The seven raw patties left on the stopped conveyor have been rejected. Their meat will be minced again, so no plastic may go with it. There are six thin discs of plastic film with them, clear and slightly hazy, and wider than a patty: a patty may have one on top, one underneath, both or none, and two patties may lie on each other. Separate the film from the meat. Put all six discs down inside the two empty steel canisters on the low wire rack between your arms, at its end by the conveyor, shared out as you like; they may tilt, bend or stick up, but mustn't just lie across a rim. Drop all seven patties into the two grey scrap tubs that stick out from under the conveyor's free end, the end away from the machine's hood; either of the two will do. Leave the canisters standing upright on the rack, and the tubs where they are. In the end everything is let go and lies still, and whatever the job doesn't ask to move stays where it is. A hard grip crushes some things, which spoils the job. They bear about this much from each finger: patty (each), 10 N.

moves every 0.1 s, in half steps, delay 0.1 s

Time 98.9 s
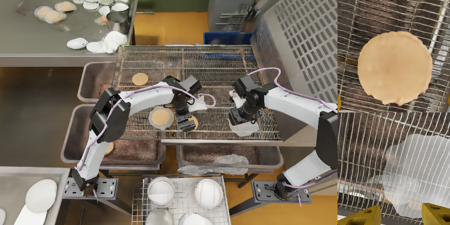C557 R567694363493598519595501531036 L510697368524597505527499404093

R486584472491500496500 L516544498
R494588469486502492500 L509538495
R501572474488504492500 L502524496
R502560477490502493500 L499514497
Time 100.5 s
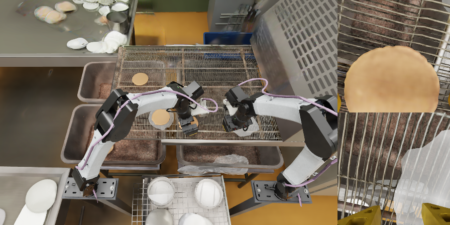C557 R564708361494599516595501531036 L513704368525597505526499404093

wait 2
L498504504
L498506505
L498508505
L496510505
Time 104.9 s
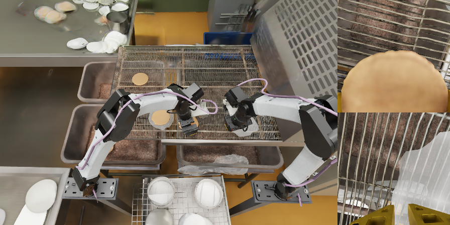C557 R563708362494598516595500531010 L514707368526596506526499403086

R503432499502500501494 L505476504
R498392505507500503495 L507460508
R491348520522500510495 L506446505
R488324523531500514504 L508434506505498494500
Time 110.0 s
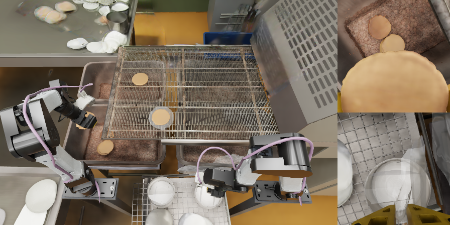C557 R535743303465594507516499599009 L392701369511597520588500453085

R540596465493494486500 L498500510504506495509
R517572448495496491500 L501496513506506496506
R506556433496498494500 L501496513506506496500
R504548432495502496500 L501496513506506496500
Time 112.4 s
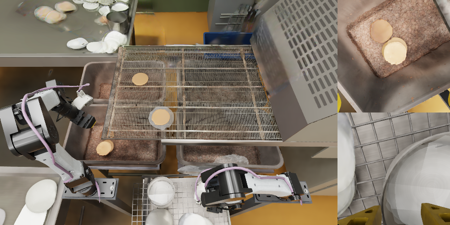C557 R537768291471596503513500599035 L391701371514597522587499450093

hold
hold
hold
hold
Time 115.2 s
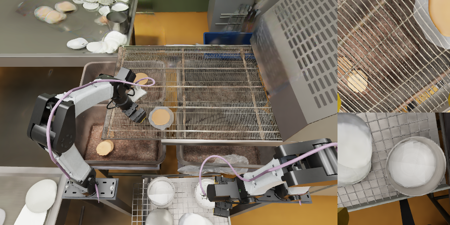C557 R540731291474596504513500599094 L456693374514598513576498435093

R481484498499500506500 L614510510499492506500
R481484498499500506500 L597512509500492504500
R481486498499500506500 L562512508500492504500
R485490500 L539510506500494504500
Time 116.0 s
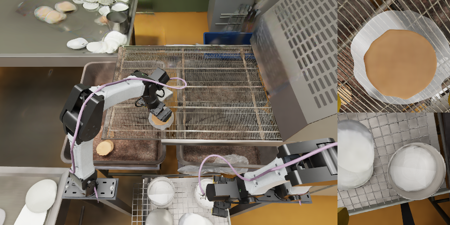C557 R538730291471596503513500599094 L476695376512599511577498436093

hold
hold
hold
hold
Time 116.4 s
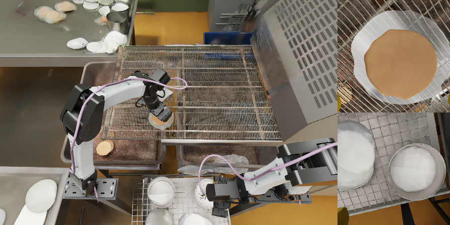C557 R538729291471596503513501599094 L476695376511599512577499437093

hold
hold
hold
hold
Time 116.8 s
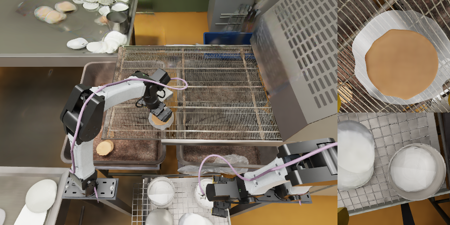C557 R538729291471596503513501599094 L476695376510599512578500437093

hold
L507514499
L514528498
L516542498
L511552494
L501552492
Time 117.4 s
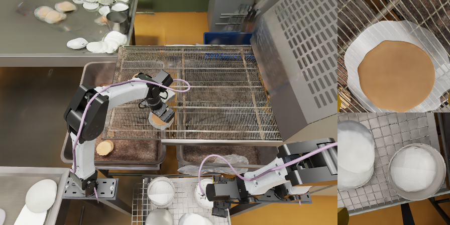C557 R538729291471596503513501599094 L480699377512598514577500436093

L492550488494500504500
L489548486494500504500
L488544488494500504500
L487534485494500504500
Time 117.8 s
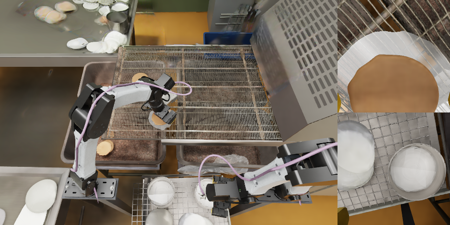C557 R538729291471596503513501599094 L481704378513598515577500436093

L485526485494500504500
L487520485
L487520485
L487520485
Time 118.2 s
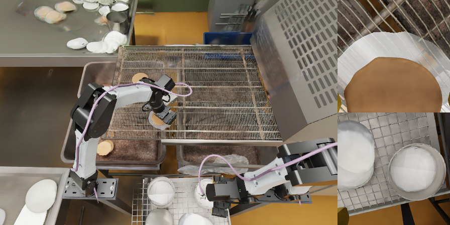C557 R538729291471596503513501599094 L481705378512598514577500436093

L487520485
L488516488
L493508492
L494506495
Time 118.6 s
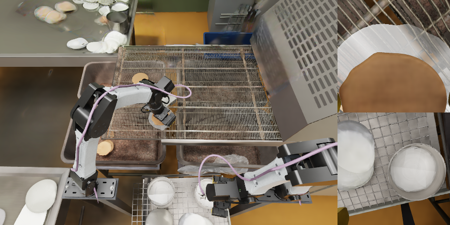C557 R538729291471596503513501599094 L480707377511598513577500436093

L495504496
L496504494
L496504494
L496504494
L495504496
L495504496
L495504496
L496504494
L498502495
L497502497
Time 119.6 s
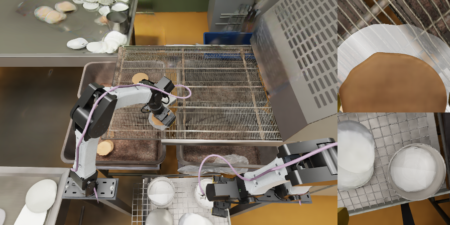C557 R538729291471596503513501599094 L480707377512598513577500436093

L496502498
L496502498
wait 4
L499502497
L499502497
hold
L499502497499500502495
L499502497499500502495
L499504497499500502495
L498504499500500500495
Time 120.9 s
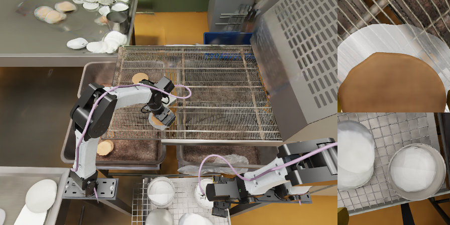C557 R538729291471596503513501599094 L480707377512598513577499436090

L496504498499500502495
L496504498499500502495
L499498502499500502495
L503492503
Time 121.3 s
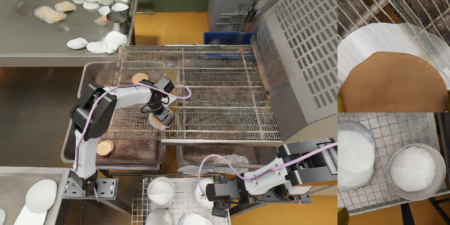C557 R538729291471596503513501599094 L480707376512598513577499436085

L504476506
L505462509500500500509
L507448510
L512436516507500494500
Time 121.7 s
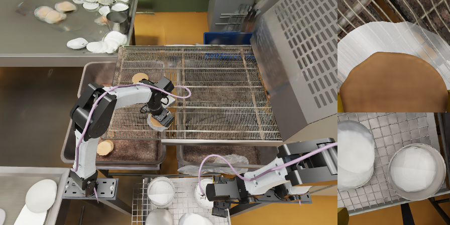C557 R538729291471596503513501599094 L478707374507599508577499436084

L521432522510500492500
L525428531515500487500
L530428535517500486500
L531430538518500484500
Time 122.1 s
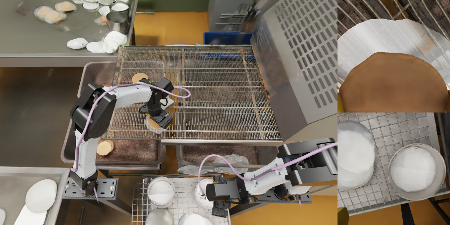C557 R538729291471596503513501599094 L476707371504600504577499436084

L533430539520500485500
L533430539520500485500
L533430539521500483500
L532430541521500483500
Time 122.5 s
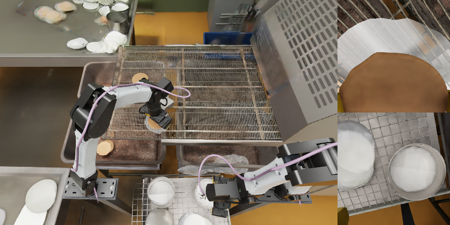C557 R538729291471596503513501599094 L476705372505600505577499436084

L528440535517500486500
L520464524510500492500
L507490510
hold
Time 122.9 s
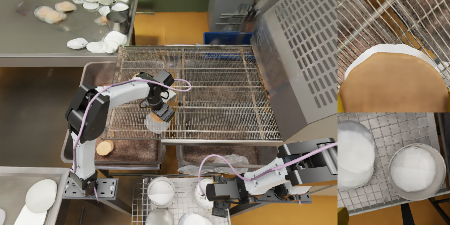C557 R538729291471596503513501599094 L480697376511599512577499436084

L500504500
L500504500
L500504500
L500504500
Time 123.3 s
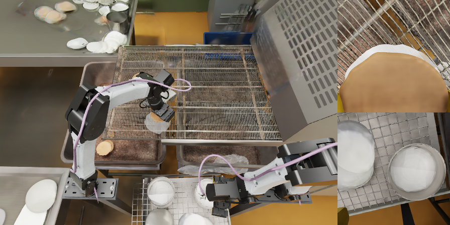C557 R538729291471596503513501599094 L480697376511599512577499436084

L500504500
L500504500
hold
L500504500
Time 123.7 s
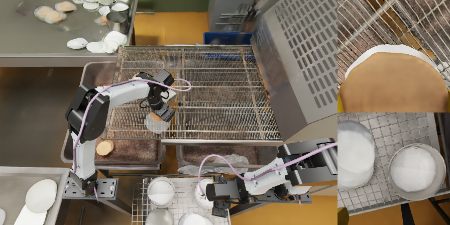C557 R538729291471596503513501599094 L480697376511599512577499436084

L498504499
L498504499
L498504499
L498504499
L498504499
L498504499
L500504500
L500504500
L500504500
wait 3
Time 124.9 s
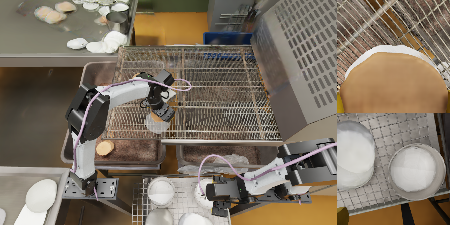C557 R538729291471596503513501599094 L480698376511599512577499436084

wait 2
L485500500500496500500
L471500500500494500500
L433500498500484500500
L394498496500476500500
L361490497503466499500
L352478502506462496500
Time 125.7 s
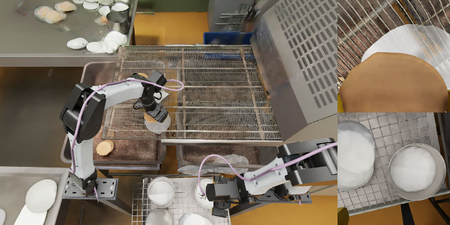C557 R538729291471596503513501599094 L466700376508599511584499445084

L347480499505462498500
L347486495503462497500
L348490493503464499500
L348492491503466499500
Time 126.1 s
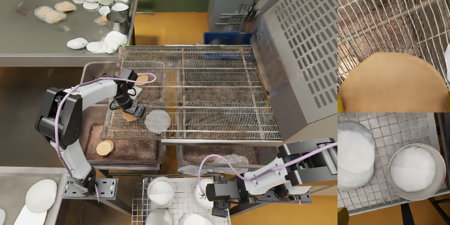C557 R538729291471596503513501599094 L439697378505599514595499468084

L353496491503468499500
L354500489503468499500
L356508488503470497500
L360512490505470498500
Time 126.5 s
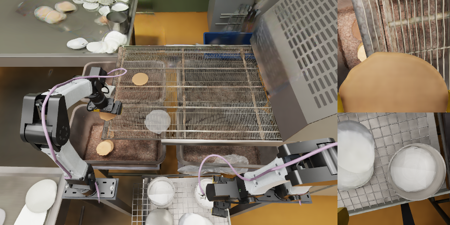C557 R538729291471596503513501599094 L412698378501599515600501492084

L382516489503476497500
L405522486502480496500
L440526486500490496500
L464526488498494495500
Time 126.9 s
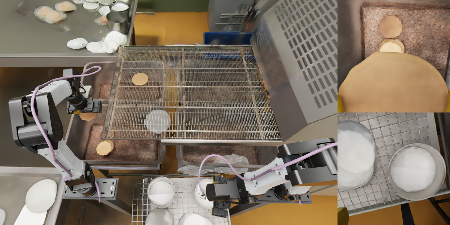C557 R538729291471596503513501599094 L392699378496598517600502508084

L490518489498500495514
L500512491500502496511
L505508494501502494506
L506508492501502494500
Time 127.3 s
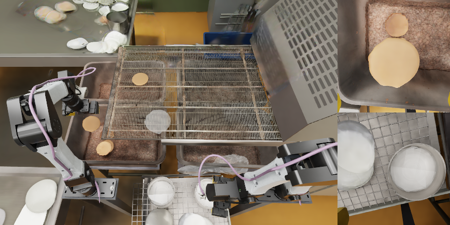C557 R538729291471596503513501599094 L390700377496599516600502509093

L506508492
L508508493
L508508493
L507508490
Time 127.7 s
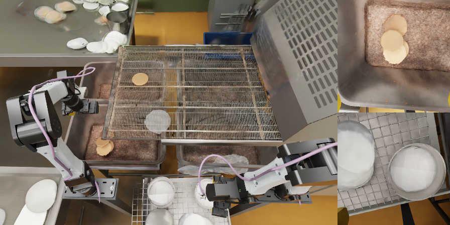C557 R538729291471596503513501599094 L390701377498599517600500509093

L503506493
L502502496
hold
hold
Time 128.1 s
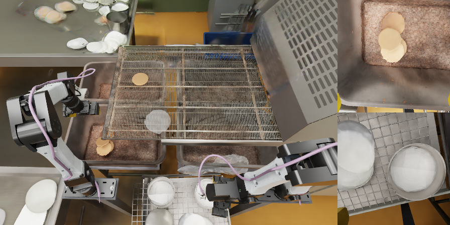C557 R538729291471596503513501599094 L391702376499599516600499508093

R502484501502502501500 L507490508502502501500
R501468503501504503500 L516484518504504502500
R493418506501508507495 L542464547510508502500
R479376508500512515495 L563446574516512503500
R464342517501518522495 L586436607523514502500
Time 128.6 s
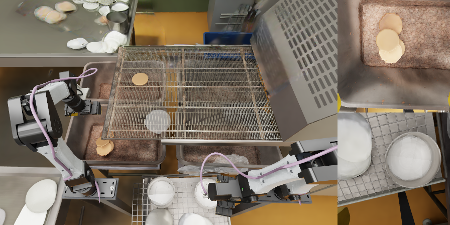C557 R542724291477597504514499599091 L394700379500598518600499505093

R455330526502522525495 L594442617524512500500
R445340550505524524495 L604466619522512499500
R433352571506526525495 L605482622521510498500
R416390598508526521495 L606490624521510498500
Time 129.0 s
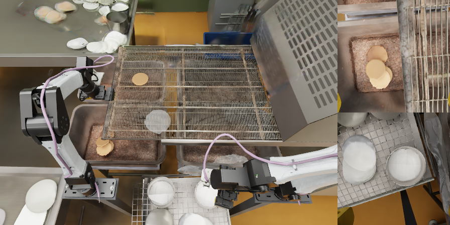C557 R536698296470595506524501597083 L411693397503595530600499492093

R406420616510522518495 L606492624522510499500
R402466625508516510495 L606494624525510498500
R402494625506512507495 L605496622523510497500
R399506623506510507495 L592500607521508498500
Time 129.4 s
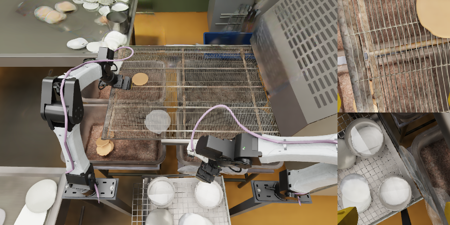C557 R519687319463592516542500591075 L431694419510590542598498481093

R396508620505508509495 L580504595518508499500
R391508620505508509495 L557502569513504499500
R391508620505510509495 L540498553511500500500
R392510623506510511495 L522494534508498501500
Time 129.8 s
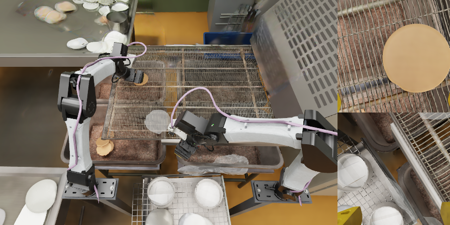C557 R504689338463590520548500588069 L441696429513588546597498476093

R394512623506512511495 L515490526506496501500
R406512611505510509495 L509490519506496501500
R417514597504508506495 L510490518506496501500
R443512564503506503495 L509492515
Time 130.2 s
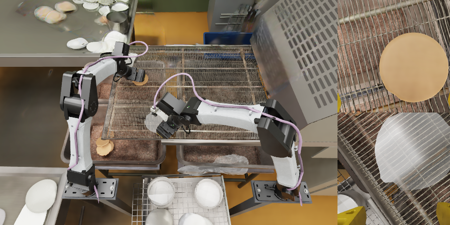C557 R486692358460588526555500584061 L442696431514587548597498475093

R461508544503504503495 L508494512
R479504521501502503495 L508494512
R489500510501500503495 L505496509
R496502505500500500495 L502498505
